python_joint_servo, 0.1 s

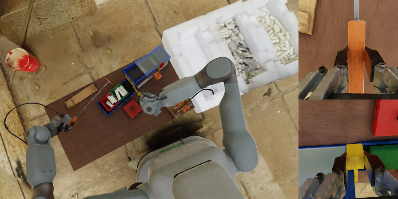R joints 24 74 -86 104 -36 6 -61, 423 50 271, 33 10 -94, -31 95 0, 24. L joints -34 -13 96 -75 -33 11 56, 429 505 271, 11 -23 -97, -90 -44 0, 20. Camera 275 58 1493, 8 -4 -100, -38 -92 0
right.servo_j([0.416, 1.299, -1.497, 1.807, -0.630, 0.098, -1.066])
right.gripper.move(0.024)
left.servo_j([-0.600, -0.235, 1.683, -1.309, -0.581, 0.195, 0.978])
left.gripper.move(0.020)

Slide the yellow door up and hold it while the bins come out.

right.servo_j([0.398, 1.304, -1.506, 1.790, -0.646, 0.095, -1.055])
right.gripper.move(0.000)
left.servo_j([-0.470, -0.321, 1.633, -1.221, -0.634, 0.168, 0.924])
left.gripper.move(0.000)
